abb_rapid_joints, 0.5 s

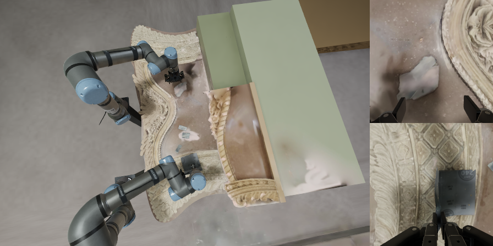R joints -71 -100 -105 -65 90 -169, 546 -284 148, 1 0 -100, -13 99 0, 9. L joints -62 -97 -110 -66 84 115, 508 416 133, 1 -11 -99, -100 -5 0, 87. Camera 496 -124 1191, 3 19 -98, 99 -16 1
T_ROB_R: MoveAbsJ [-70.9,-99.9,-104.8,-64.7,89.8,-168.9], vmax, fine, tool0;
T_ROB_R: g_MoveTo 8.6;
T_ROB_L: MoveAbsJ [-62.2,-97.0,-109.9,-65.6,84.0,115.0], vmax, fine, tool0;
T_ROB_L: g_MoveTo 87.0;

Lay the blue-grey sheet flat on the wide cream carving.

T_ROB_R: MoveAbsJ [-82.5,-108.3,-109.0,-52.3,90.0,-180.6], vmax, fine, tool0;
T_ROB_R: g_MoveTo 0.1;
T_ROB_L: MoveAbsJ [-66.7,-107.6,-110.6,-51.7,90.0,135.3], vmax, fine, tool0;
